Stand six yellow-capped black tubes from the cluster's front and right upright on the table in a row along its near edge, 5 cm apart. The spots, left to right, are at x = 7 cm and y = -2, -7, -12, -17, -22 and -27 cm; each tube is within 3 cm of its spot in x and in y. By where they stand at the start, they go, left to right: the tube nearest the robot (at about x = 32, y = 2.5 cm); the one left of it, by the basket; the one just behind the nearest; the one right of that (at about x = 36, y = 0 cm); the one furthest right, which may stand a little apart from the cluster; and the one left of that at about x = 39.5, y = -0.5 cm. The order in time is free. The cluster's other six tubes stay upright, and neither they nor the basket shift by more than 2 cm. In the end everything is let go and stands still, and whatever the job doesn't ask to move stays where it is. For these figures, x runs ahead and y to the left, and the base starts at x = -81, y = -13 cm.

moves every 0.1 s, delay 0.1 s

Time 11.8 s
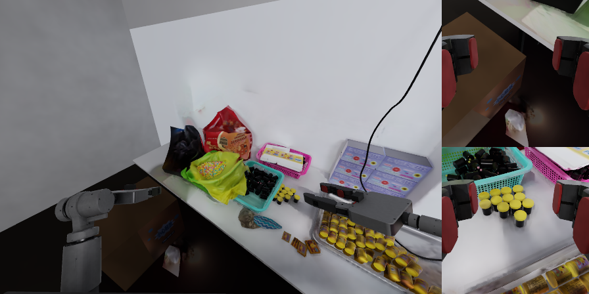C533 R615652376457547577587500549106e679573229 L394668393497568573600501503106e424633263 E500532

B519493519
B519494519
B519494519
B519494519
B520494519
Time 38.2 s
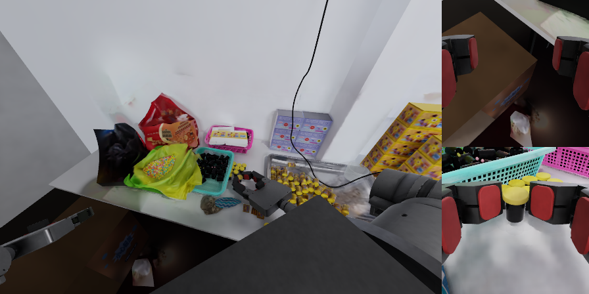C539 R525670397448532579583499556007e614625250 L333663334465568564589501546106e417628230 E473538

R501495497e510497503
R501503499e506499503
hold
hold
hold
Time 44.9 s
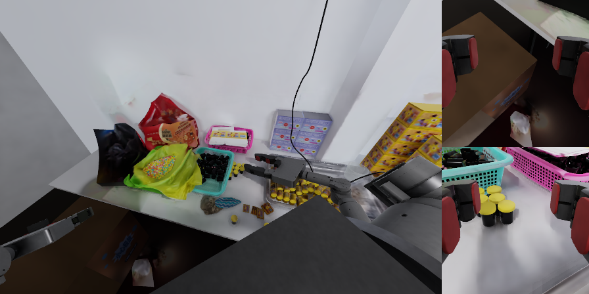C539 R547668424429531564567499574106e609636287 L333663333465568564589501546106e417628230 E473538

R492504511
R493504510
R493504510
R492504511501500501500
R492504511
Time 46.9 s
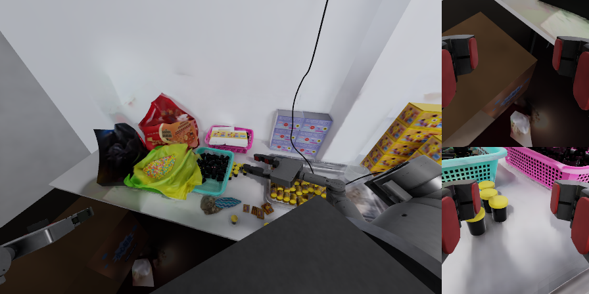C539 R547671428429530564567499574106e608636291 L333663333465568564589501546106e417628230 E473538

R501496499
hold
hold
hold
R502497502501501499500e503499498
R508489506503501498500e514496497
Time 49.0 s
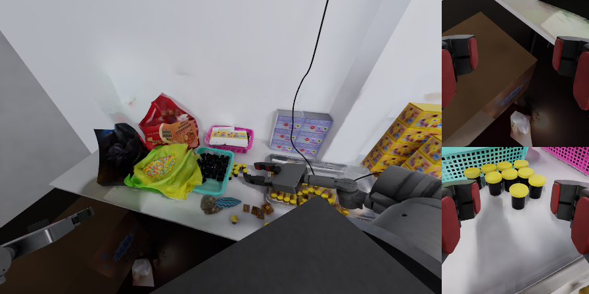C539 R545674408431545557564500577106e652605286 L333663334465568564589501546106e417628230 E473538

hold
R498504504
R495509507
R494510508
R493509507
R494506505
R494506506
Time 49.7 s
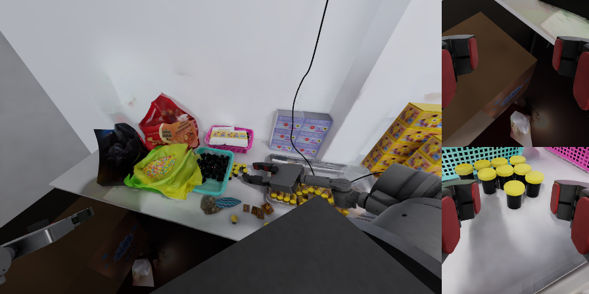C539 R543677412432545558565500576106e650609289 L333663333465568564589501546106e417628230 E473538

R493507508
R494506507
R495504506500500500460
R495503505500500500460
R497502503500500500460
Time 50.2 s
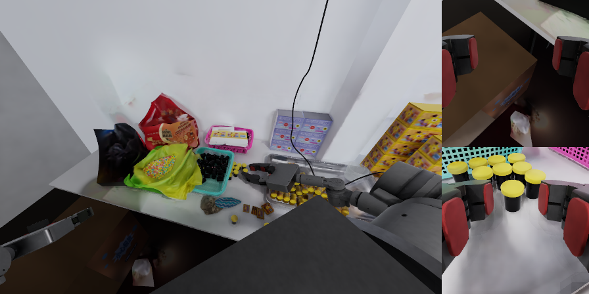C539 R540680415432545558564500577067e647611292 L333663333465568564589501546106e417628230 E473538

R499501501500500500460
R500500500500500500487
hold
hold
hold
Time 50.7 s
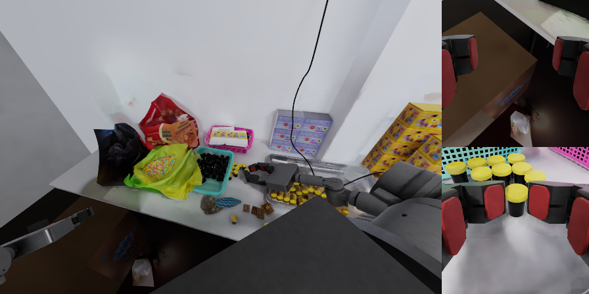C539 R540680416432545558564499576010e647611292 L333663333465568564589501546106e417628230 E473538

R508492493
R515484487
R516468487
R514453489
R508471494
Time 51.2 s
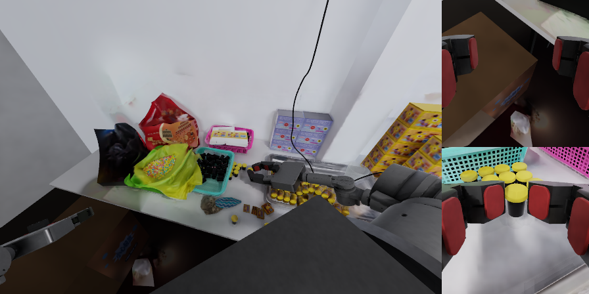C539 R544670410431545557564500577010e653604289 L333663334465568565589501546106e417628230 E473538

R503494498
R501502500
hold
hold
hold
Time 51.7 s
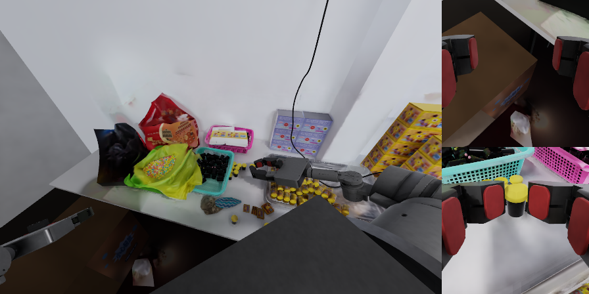C539 R546665410432545558564499577009e657599289 L333663334465568565589501546106e417628230 E473538

hold
R499499498e500501498
R497497491500498501500e498505491
R495495482501496503500e496509483
R496493475502495504500e494512475
R499492468502494504500e491515467
R504493462502494504500e488515460
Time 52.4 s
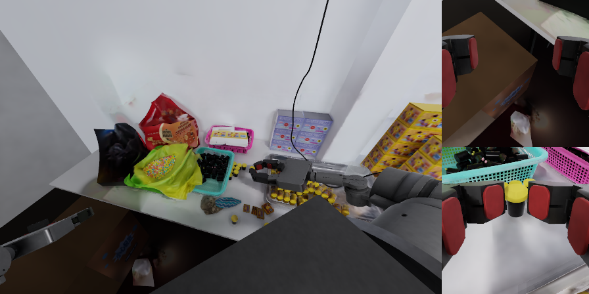C539 R544662401426541554559501580009e654602280 L333663334465568565589501546106e417628230 E473538

R511496456502495503500e485513454
R520499451503495502500e482509448
R526504445502496501500e479505445
R530508439501497500500e475500443
R534512433500498498500e472495443
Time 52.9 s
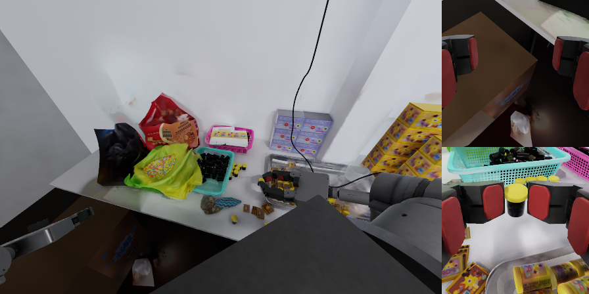C539 R553661376420535549552498585009e645607255 L333663334465568565589501546106e417628230 E473538

R534512430499499497500e470490445
R532512428498499496500e470487450
R528511430497499497500e471485457
R523509435497500497500e473484464
R517505445497500497500e476485471
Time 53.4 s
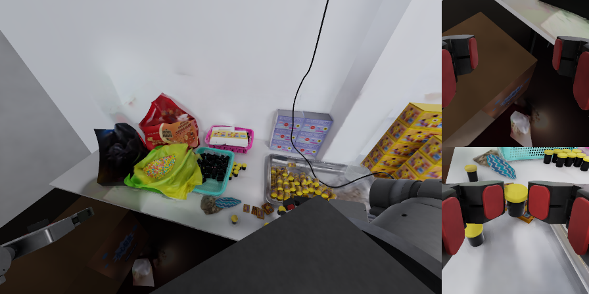C539 R570667339421541546550498587009e630602230 L333663334465568565589501546106e417628230 E473538

R511503458497500498500e482489480
R506501476e490493489
R502500491e497498496
hold
hold
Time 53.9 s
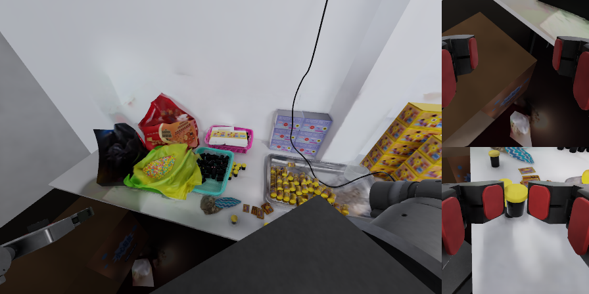C539 R574669323422545545549499587009e623597222 L333663334465568565589501546106e417628230 E473538

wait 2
R501506500
R501512500
R501515500
R501514500
R501510500
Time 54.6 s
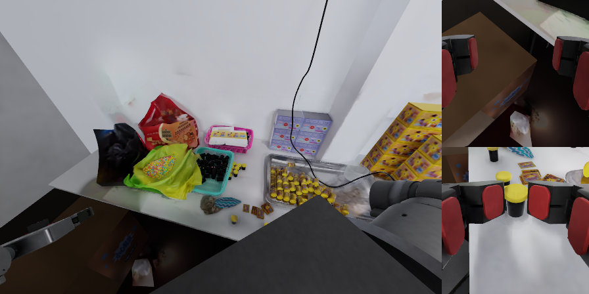C539 R575673323423545545550499587009e623599223 L333663334465568565589501546106e417628230 E473538

R501510500
R500513500
R500514500
R500508500
R500507500
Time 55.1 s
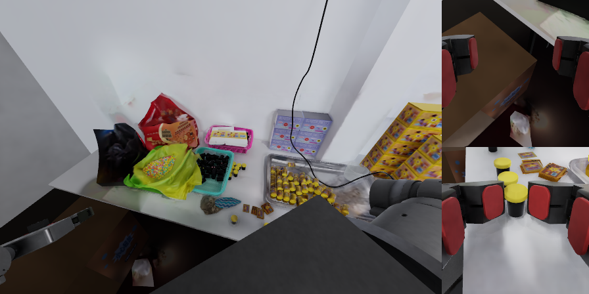C539 R575679323423545545550499587009e623602225 L333663334465568565589501546106e417628230 E473538

R500509500
R500505500499500500540
R500501500499500500540
R500493500500500500538
R500485500500500500539
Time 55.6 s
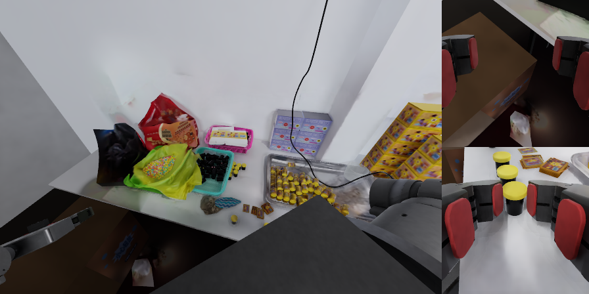C539 R575681323423545545550499587056e623602225 L333663334465568565589501546106e417628230 E473538

R501466500500500500539
R500450500500500500540
R500469500500500500508
R500493499
hold
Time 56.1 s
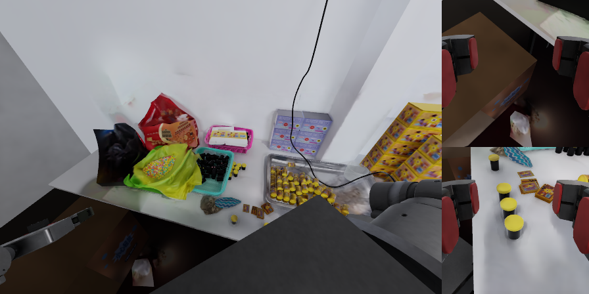C539 R575665323423545545549499587106e624596221 L333663334465568565589501546106e417628230 E473538

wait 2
R498500506501501501500e501503502
R492499524503502503500e503510508
R483498545505503506500e507520518
R475495563507504508500e509528527
R469494576507504510500e510533536
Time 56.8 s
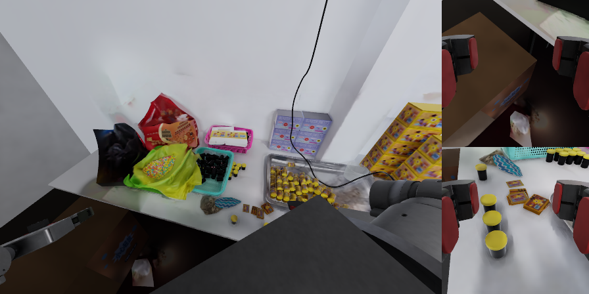C539 R570665337422538549553498585106e626601227 L333663334465568565589501546106e417628230 E473538

R465493584507505510500e510536544
R462494587506505509500e508534549
R460497585504505508500e506532554
R461501582502505505500e504527556
R464505575500505503500e503522556
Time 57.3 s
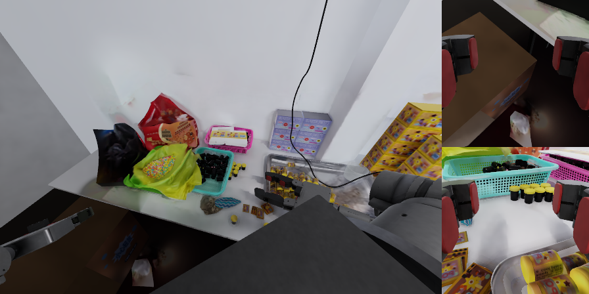C539 R551663381422520560561499580106e630618251 L333663334465568565589501546106e417628230 E473538

R470508568499504501500e501516553
R476511558499504499500e500511548
R483511548499504498500e499506539
R489509535499503497500e499504529
R495505520e500502517
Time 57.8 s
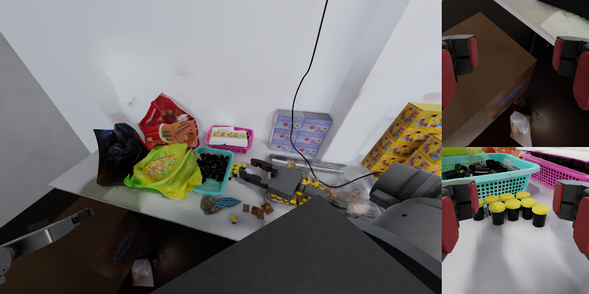C539 R538668412427521565566500575106e631625275 L333663334465568565589501546106e417628230 E473538

R498502507e500501507
hold
hold
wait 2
R497502505
R494503510
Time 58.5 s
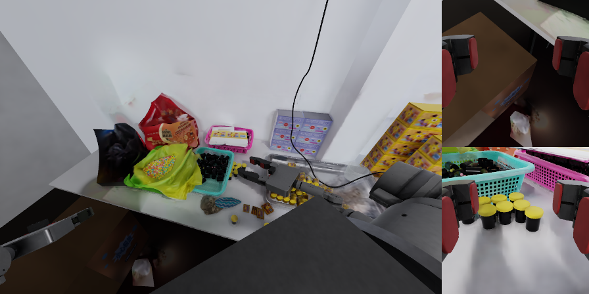C539 R537669416428522566567500574106e630626279 L333663334465568565589501546106e417628230 E473538

R492503511
R493504510
R493504510
R492504511
R492504511
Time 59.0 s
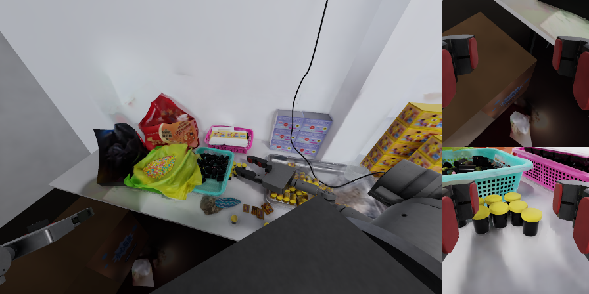C539 R533671422428522566567500574106e628628285 L333663334465568565589501546106e417628230 E473538

R493503510
R497505505
R500507500
R502507498
R503507497
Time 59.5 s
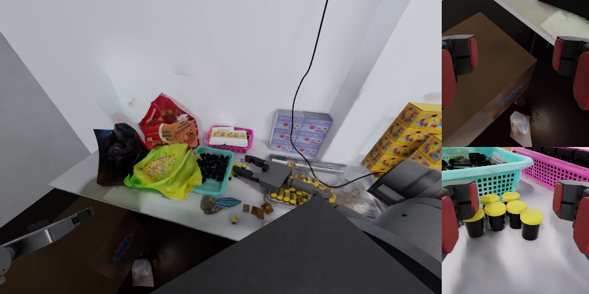C539 R531673425427522565567500574106e625629288 L333663334465568565589501546106e417628230 E473538

R506505495
R508502493
R506502494
R506502495
R507501494
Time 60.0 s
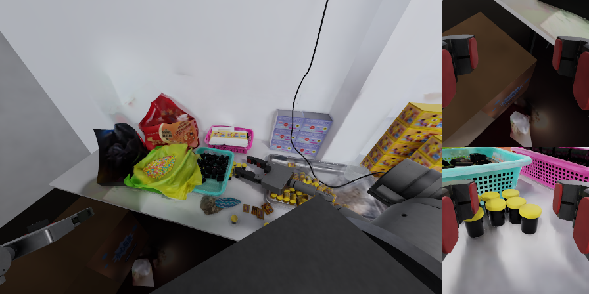C539 R534674423427521566567501574106e625629286 L333663334465568565589501546106e417628230 E473538

R507501494
R504502497
R502487498
R503471497
R503482498
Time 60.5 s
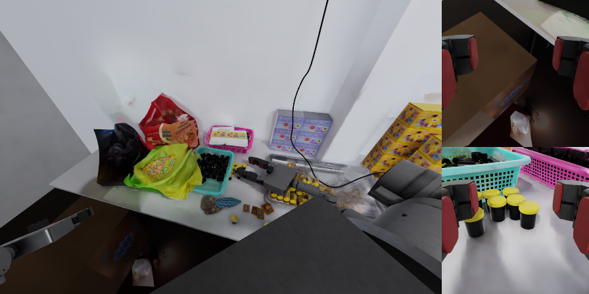C539 R536671420428522566567500574106e628627283 L333663334465568565589501546106e417628230 E473538

R501497499
hold
hold
hold
R500499499e502499498
R500497497501502498500e505497492
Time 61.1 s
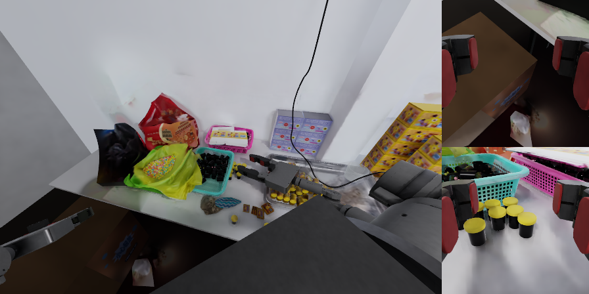C539 R537668420428522566567500574106e631625282 L333663334465568565589501546106e417628230 E473538

R499498492502504497500e508494483
R498500484500505497500e510491478
R497507476497506497500e512488476
R496514469494505496500e512487476
R496520464491504496500e510487479
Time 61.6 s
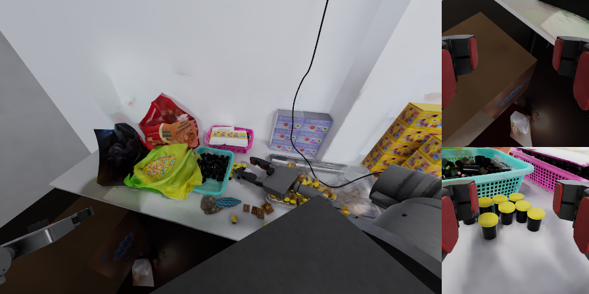C539 R535668412434526571573496569106e635622273 L333663334465568565589501546106e417628230 E473538

R496519467493502497500e508489483
R497514477495501498500e505493490
R499506490497501500500e503497497
R500501498
hold
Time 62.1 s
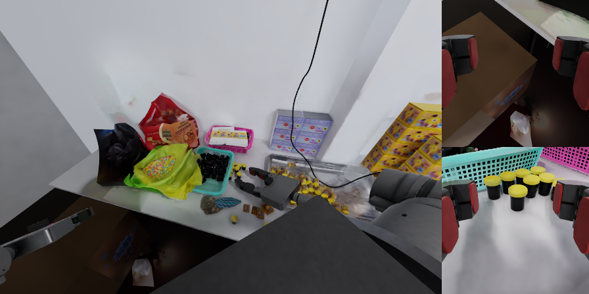C539 R533675400437535570574500567106e638618266 L333663334465568565589501546106e417628230 E473538

hold
hold
R497504504
R494508508
R493508509
R494507508
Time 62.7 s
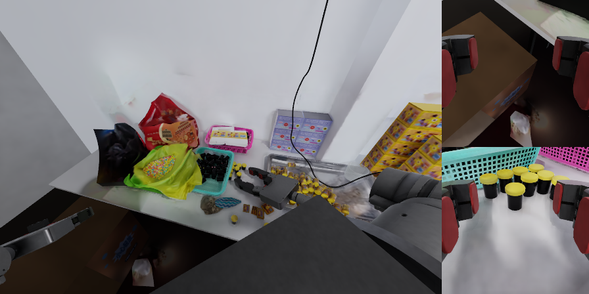C539 R532677402438535570575500567106e637619268 L333663334465568565589501546106e417628230 E473538

R494506509
R492506510
R494504507500499499500
R496502505500499499460
R496502505500500500460
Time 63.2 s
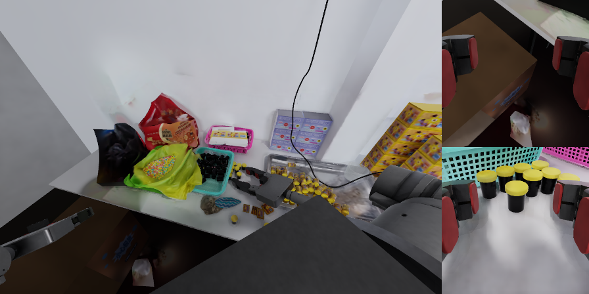C539 R528680406437536569574499568087e634622273 L333663334465568565589501546106e417628230 E473538

R498502503500500501460
R499500501500500500460
R500500500500500500486
hold
hold
